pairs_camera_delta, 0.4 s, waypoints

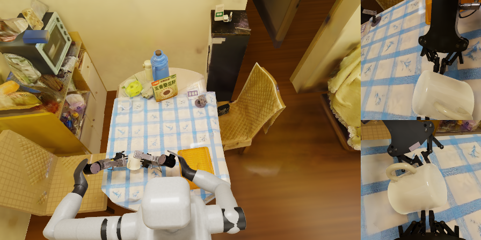R -242 260 1369, -68 12 73, 22 -91 35, 6. L -348 242 1376, 55 -9 83, 20 98 -3, 7. Camera 1373, -3 -53 -85

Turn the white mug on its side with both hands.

R: position x=+12 y=+2 z=-6 rotation rx=-21.8 ry=-2.6 rz=-1.0 grip=+2 | L: position x=+31 y=+12 z=-8 rotation rx=-22.1 ry=+0.2 rz=-1.3
